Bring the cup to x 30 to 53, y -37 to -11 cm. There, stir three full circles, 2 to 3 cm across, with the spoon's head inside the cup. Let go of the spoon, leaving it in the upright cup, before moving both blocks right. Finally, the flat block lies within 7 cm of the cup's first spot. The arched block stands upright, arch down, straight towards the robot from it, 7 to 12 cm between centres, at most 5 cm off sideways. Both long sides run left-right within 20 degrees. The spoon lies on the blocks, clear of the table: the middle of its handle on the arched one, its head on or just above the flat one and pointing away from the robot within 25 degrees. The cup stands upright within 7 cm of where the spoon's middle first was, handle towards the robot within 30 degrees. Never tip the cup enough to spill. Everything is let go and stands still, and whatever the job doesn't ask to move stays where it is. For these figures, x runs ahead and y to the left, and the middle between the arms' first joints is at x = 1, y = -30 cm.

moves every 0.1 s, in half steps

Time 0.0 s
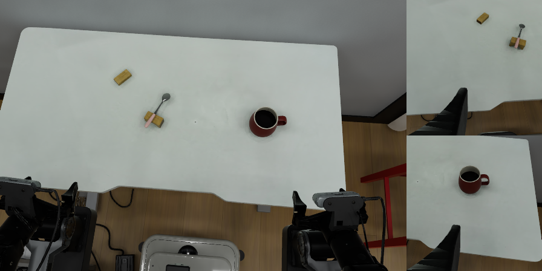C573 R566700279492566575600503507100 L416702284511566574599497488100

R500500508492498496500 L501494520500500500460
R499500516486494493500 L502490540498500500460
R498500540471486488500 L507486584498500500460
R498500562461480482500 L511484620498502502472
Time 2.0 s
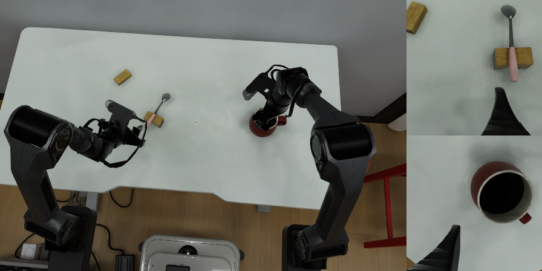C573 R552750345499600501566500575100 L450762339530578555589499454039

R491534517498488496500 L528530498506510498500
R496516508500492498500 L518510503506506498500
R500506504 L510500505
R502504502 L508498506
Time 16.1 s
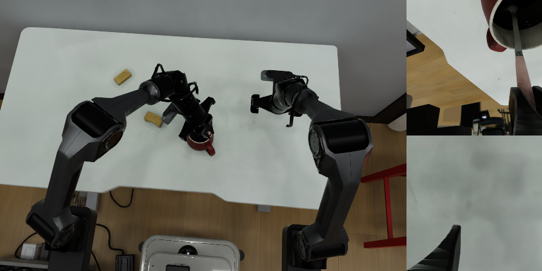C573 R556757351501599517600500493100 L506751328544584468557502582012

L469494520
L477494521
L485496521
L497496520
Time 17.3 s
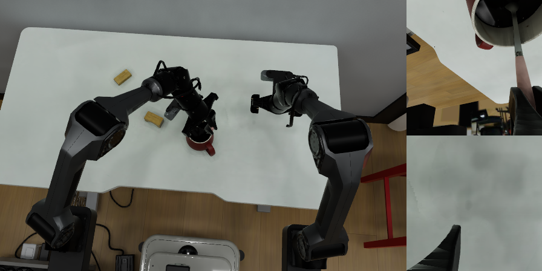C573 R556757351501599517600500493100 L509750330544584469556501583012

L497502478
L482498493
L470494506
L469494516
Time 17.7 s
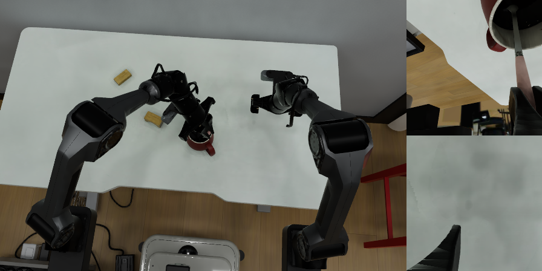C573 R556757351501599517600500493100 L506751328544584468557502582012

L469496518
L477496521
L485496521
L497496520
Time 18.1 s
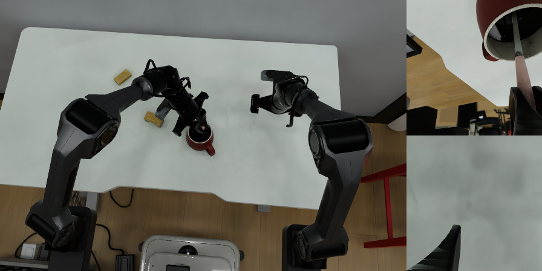C573 R556757351501599517600500493100 L503750332545584470555500584012

L505496520
L518500505
L530502492
L523506481506516506490
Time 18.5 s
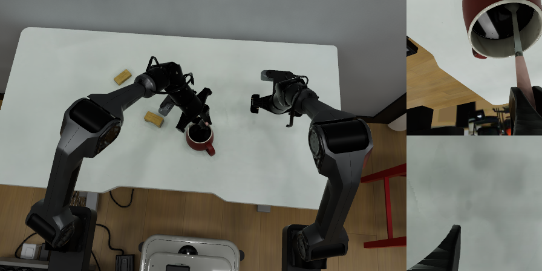C573 R556757351501599517600500493100 L506750334546584471556499583012

L515506475511530509490
L502510470519550513490
L494512468525564517490
L490516467527574518490
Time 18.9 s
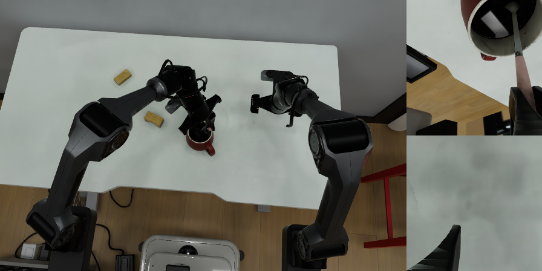C573 R556757351501599517600500493100 L507751330532589469575496566012

L486518467529578518490
L480520467529578518490
L478520471529578518490
L475522475529576516490
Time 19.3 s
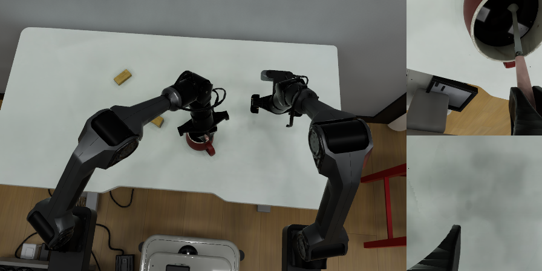C573 R556757351501599517600500493100 L504754325512596474596496529012

L471524480531574514490
L473526485527560511490
L480522493524548505490
L492510502518528499490
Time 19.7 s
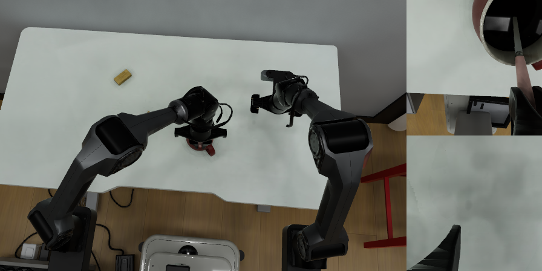C573 R556757351501599517600500493100 L500758322498598483600501498012

L498502504512516497490
L502498504506508498490
L502498504506506498490
L502498504506506498490
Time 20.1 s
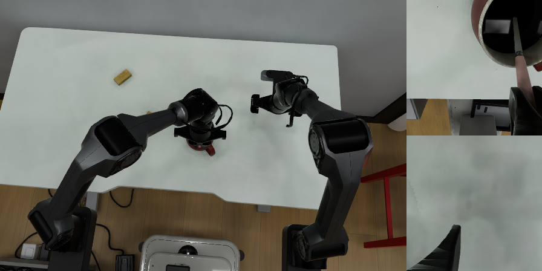C573 R556757351501599517600500493100 L499758322498599484600501496012

L502498504506506498490
L502498502504504498490
L502496502
hold
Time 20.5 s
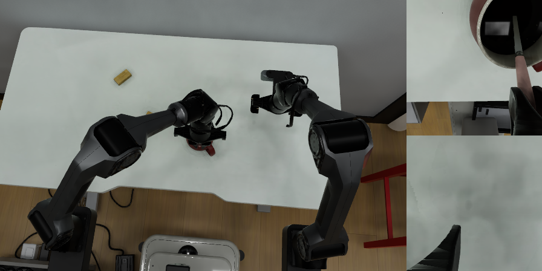C573 R556757351501599517600500493100 L500758322499599486600500494012

hold
hold
hold
hold
L500500500500500500540
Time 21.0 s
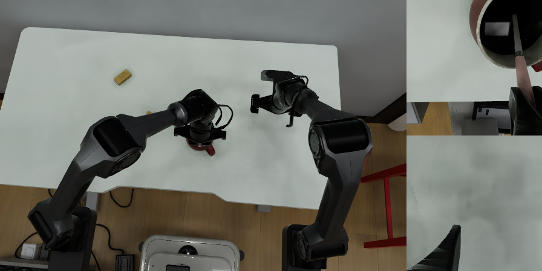C573 R556757351501599517600500493100 L500758322499599486600500493016

L500500500500500500540
L500480500506500500539
L500462500510500499520
L485442525518504499506
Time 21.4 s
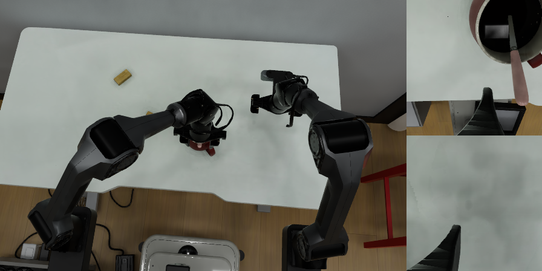C573 R556757351501599517600500493100 L499754323499599490600500492059

L473432550522508497500
L447460585520516497500
L426492612516524497500
L407518623514530497500
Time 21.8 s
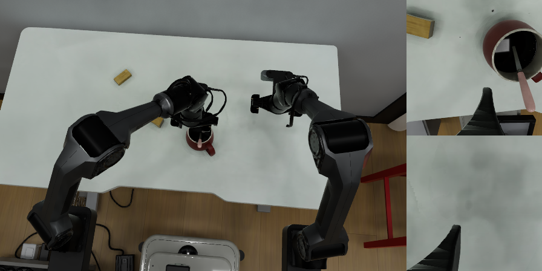C573 R556757351501599517600500493100 L492747336502600500598498482060

L397530620512532499500
L390538608512534499500
L387542599512536497500
L383546593510536497500
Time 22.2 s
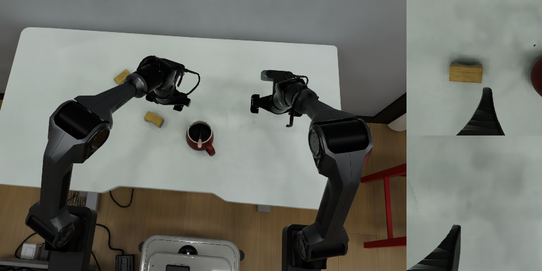C573 R556757351501599517600500493100 L474752355505600507593498463060

L381546591510534497500
L381546589512534497500
L383546587512534495500
L385546587510534495500
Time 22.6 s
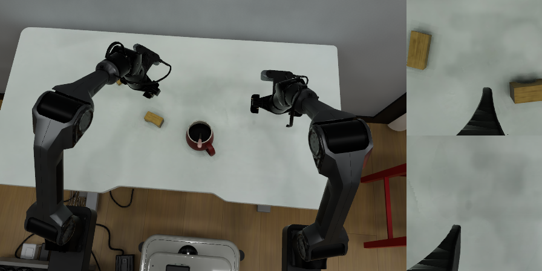C573 R556757351501599517600500493100 L454758369509599512584499445060

L385546589510532495500
L391540588512532493500
L393538586512530493500
L416530569510524495500
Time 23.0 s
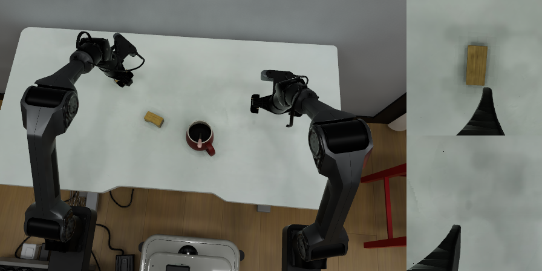C573 R556757351501599517600500493100 L435764384514598516572501431060

L439524552506518496500
L469516524502510496500
L490512507498504496500
L500510496
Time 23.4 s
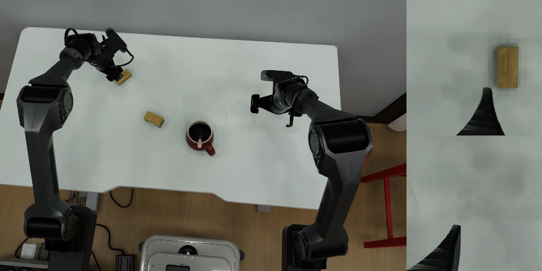C573 R556757351501599517600500493100 L429766389516597519567503426060

L502508496
L502508496
L502508496496498496500
L500506496
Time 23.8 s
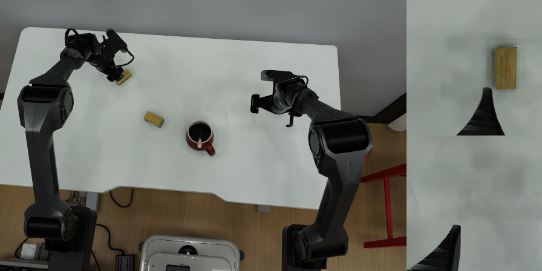C573 R556757351501599517600500493100 L430767389517597518567501426060

L498504498
hold
hold
hold
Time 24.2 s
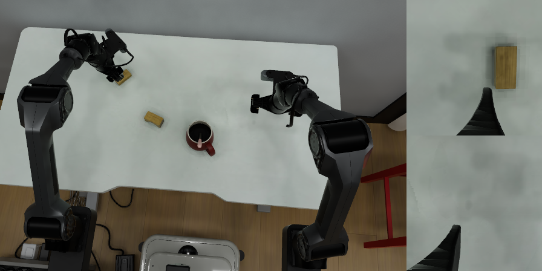C573 R556757351501599517600500493100 L430767389518597517568500427060

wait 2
L502520504
L504542508500498502500
L511570513
L515590517
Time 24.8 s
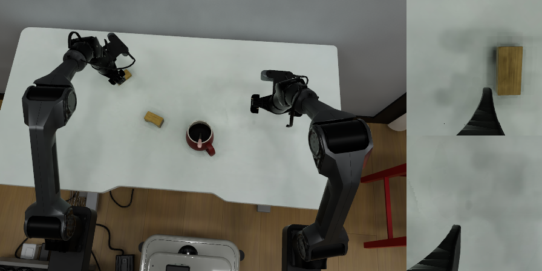C573 R556757351501599517600500493100 L430775389518597515568499427060

L517576519
L515558517
L511526515
L507506516
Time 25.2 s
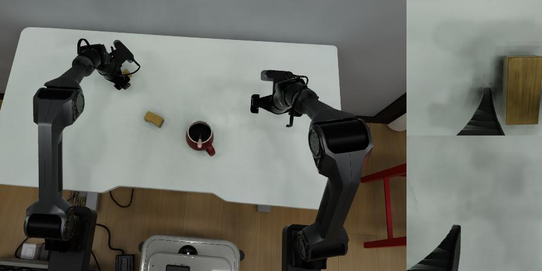C573 R556757351501599517600500493100 L432785390517597514568498427060

L505498512
L505496512
L505496510
L504496508
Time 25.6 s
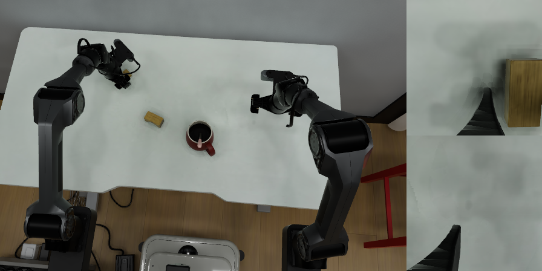C573 R556757351501599517600500493100 L432785391517597515568499427060

L504498506
L502500504
hold
hold
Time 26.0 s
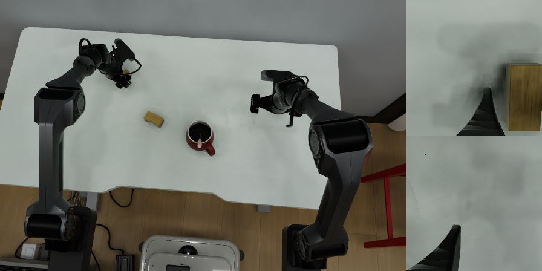C573 R556757351501599517600500493100 L432785391517597516568500427060

hold
L500500500500500500460
L500500500500500500460
L500500500500500500460
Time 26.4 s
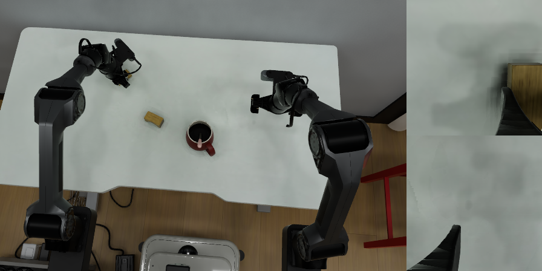C573 R556757351501599517600500493100 L432785391517597516568500427027

L500500500500500500474
L500500500500500500475
L500500500500500500475
L500480498
L500462498
L537450488
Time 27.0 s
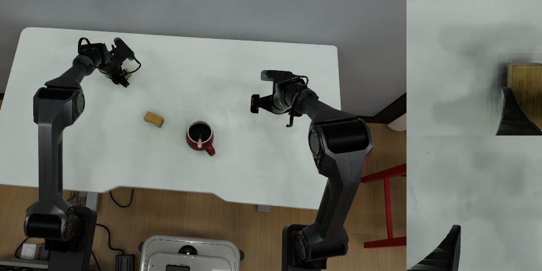C573 R556757351501599517600500493100 L433782391517597517569501427027

L573444478498502498490
L614462463
L636480454
L641492450496502498490
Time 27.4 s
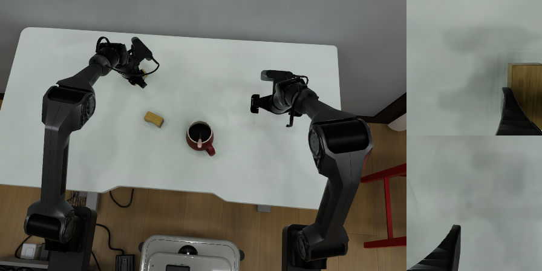C573 R556757351501599517600500493100 L451777386517597516567500426027

L642494454
L638492460500502498490
L638492462
L638494464
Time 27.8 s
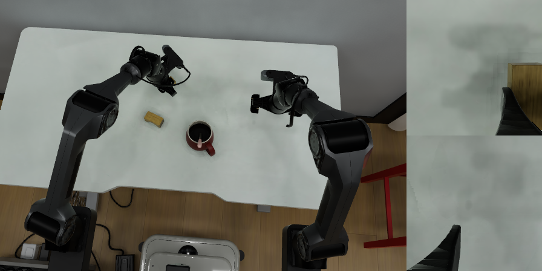C573 R556757351501599517600500493100 L475776380519597517566500425027

L638500458
L636502454
L634504452496500502490
L600526462
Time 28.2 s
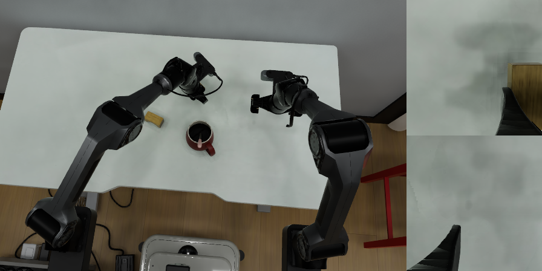C573 R556757351501599517600500493100 L499776374519596518566501424027

L567550472
L527554484
L502546494
L492524498
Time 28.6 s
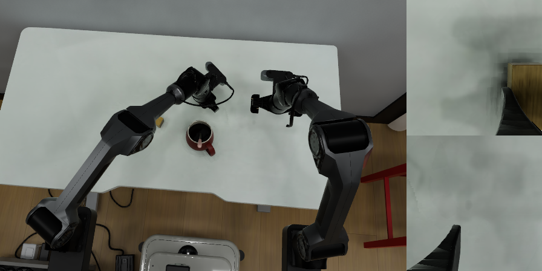C573 R556757351501599517600500493100 L505784371519597517566500425027

L494506502
L494498502
L494500500
L492500498
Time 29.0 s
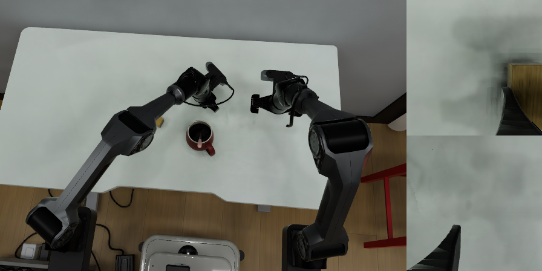C573 R556757351501599517600500493100 L505784371519597517566500425027

L492500500
L494500500
L494500500
hold
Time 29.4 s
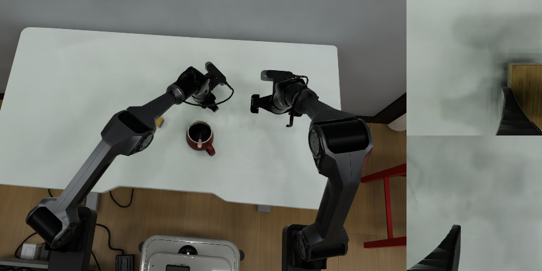C573 R556757351501599517600500493100 L505784371518597516566500425027

hold
hold
hold
hold
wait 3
